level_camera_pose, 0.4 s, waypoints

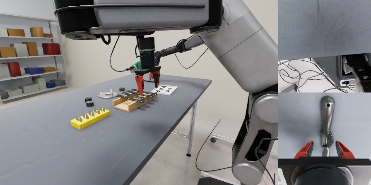R 126 310 1454, -23 96 14, -55 -1 -83, 53. L 44 169 596, 9 100 1, 64 -7 77, 98. Camera 353, 0 30 95, 100 0 0
R531578613477596514445499417053 L511542399509600501564493577098

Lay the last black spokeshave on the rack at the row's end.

R528586613476596513445498417054
